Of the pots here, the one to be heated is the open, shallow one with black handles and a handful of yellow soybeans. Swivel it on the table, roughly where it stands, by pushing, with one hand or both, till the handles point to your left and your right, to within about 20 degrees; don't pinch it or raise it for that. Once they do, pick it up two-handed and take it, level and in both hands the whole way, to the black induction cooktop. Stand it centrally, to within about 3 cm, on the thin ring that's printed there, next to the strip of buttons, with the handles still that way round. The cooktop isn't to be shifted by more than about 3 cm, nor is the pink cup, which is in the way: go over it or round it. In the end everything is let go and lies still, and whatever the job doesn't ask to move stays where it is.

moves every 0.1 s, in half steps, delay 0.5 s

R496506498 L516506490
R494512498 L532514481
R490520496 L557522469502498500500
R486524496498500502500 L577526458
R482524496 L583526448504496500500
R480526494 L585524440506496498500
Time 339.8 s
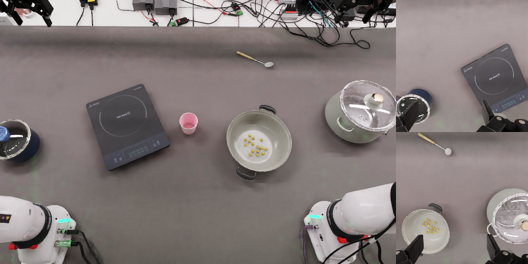C567 R618645407496600491600504505089e629591296 L377652405500600490600499494089e368592293

R476528493500500502500 L583522438506494498500
R474532491 L581524436506494498500
R478524492 L561516447506494498500
R476526491500502504500 L563518447506494498500
R474528487 L567520447504494498500
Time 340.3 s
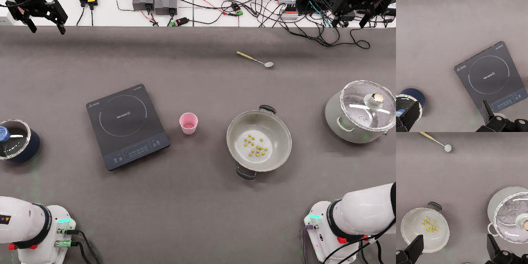C567 R617649406496599489600504506089e629591296 L388657402499599489600500493089e370591291

R470532487500502504500 L577524444504494498500
R472526487 L563518451504494498500
R470526485500502506500 L565518451506496498500
R470528485500502506500 L567518449506494496500
R468532483500502506500 L575522446506494496500
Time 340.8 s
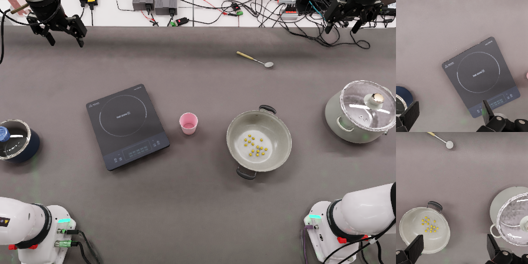C567 R614655405497599487600504507089e628591295 L401662394499600491600500494089e371589284

R472524485 L559516451504494498500
R472526485 L561516451504494498500
R470528483500504506500 L565518449504494498500
R468532483500504506500 L575520448506494496500
R472524483500504504500 L561516453506496498500
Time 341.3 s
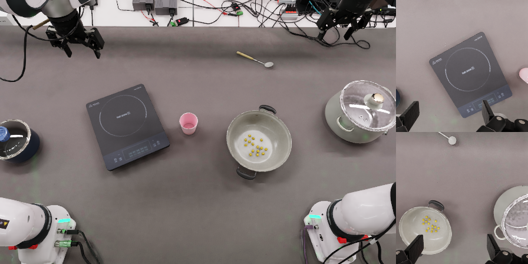C567 R611661404496599485600505508089e628591295 L413667387500600492600500495089e372588280

R472526483500504504500 L563516451504496498500
R470526485 L563516449504494498500
R468532485500502506500 L571520448504494496500
R472524487500502506500 L559514455504494496500
R472526485500502506500 L561516453504494498500
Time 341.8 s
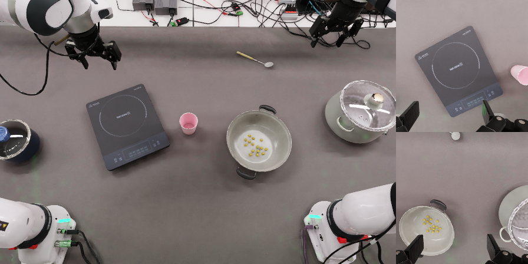C567 R608668402495599484599506509089e627591295 L426672380500600494600500497089e373588277

R470528487500504506500 L563518453506494498500
R468534487498502506500 L573522450506494498500
R472528489 L559516457504496498500
R470530489 L563518457504496498500
R468532491 L565520459504494498500
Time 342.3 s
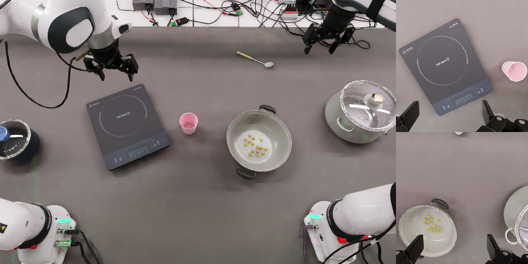C567 R605674400495598482599507509088e627591295 L438677373500600495600500498089e375588276

R466538491498504504500 L575526456504494498500
R470530493498504504500 L563524463502494498500
R470532493498504506500 L567526463
R468534495498504506500 L571528466502496498500
R468538493498504506500 L579532464504494498500
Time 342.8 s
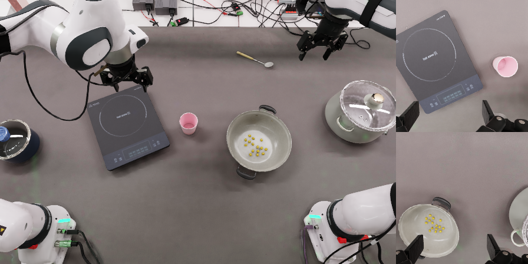C567 R602680398494598480599508510088e627591295 L450681365500600497600500499089e377588275

R470532495 L567526469
R470534493 L567528469
R468534493498504504500 L569528470
R466538491498502506500 L577530468506496502500
R470530493498502506500 L565522475506496502500
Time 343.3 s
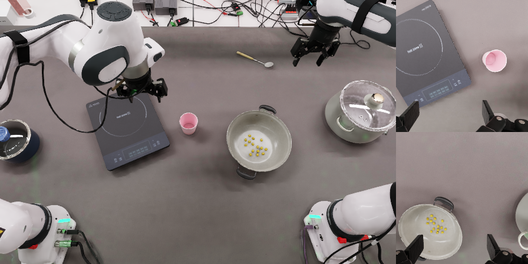C567 R599686396493597478599509510088e626592296 L462686358502600498600498501089e379588275

R470532495498502506500 L571522476
R468534495498504506500 L575522476
R466538493498504506500 L585524474
R470532493 L572520480
R470532493 L579522478504496500500
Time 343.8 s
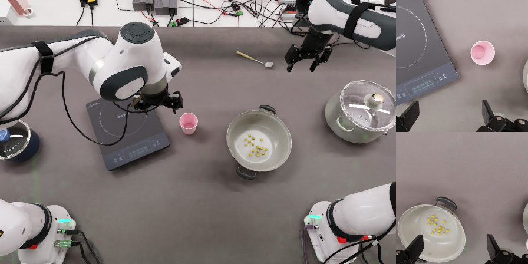C567 R595692395493597477599510510088e625592298 L474691350502600499600498502089e382589278

R468534493498502504500 L581524476504496500500
R466538491 L589526470506496500500
R470530493 L575520476
R470534493498504504500 L579522474
R468534493498504506500 L581524474504496498500
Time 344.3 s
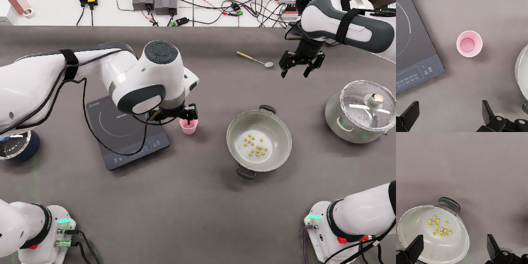C567 R592699393492596475599511510088e625593300 L485696343502600500600498503089e386591283

R466538493498504506500 L589526472504496498500
R470530493498504504500 L577522478
R470532493 L581522474504496500500
R470534493498504504500 L585524474504496500500
R466538491498504506500 L591526468504496500500
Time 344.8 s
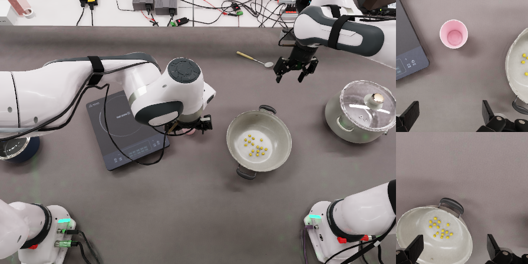C567 R589705392492596473599512511088e624594302 L497701336502600501600498504089e392594288

R472532493498504506500 L577522476
R472534493498504504500 L579524474504496500500
R472536495 L581524476504494500500
R470540493498504504500 L587526472506494500500
R472534493 L573520478506496502500
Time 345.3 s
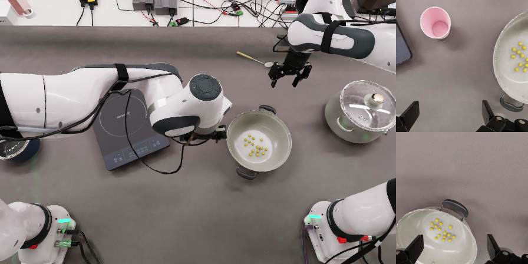C567 R585711390491595472598513511088e623595305 L509706330502600502600497505089e400599292

R474536493 L575524476506496502500
R476538495 L577526476504496502500
R474542495498504504500 L583530474506494502500
R476532495 L568524480506496502500
R478532496 L573530478506496502500
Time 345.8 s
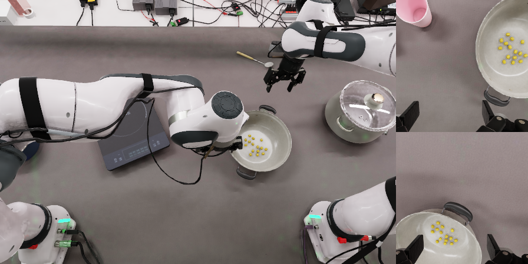C567 R583718389490595470598514512088e622597308 L522711323504600503600496507089e408605295

R478532498 L575536478506496502500
R478534498 L581540476506494502500
R480528498 L566532481506494502500
R482526498 L564538483504496502500
R482520498 L558538487506496502500
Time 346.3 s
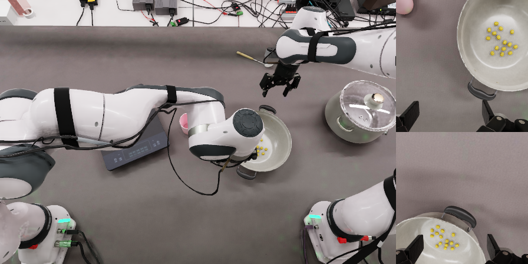C567 R581725388490594469598514512088e621599312 L534716316504600504600496507089e418613296

R484518498 L554536491506496502500
R484516498 L548534493506496502500
R484514498500504504500 L542528493506496502500
R484510498 L532516499506496502500
R484508500 L528510501506496502500
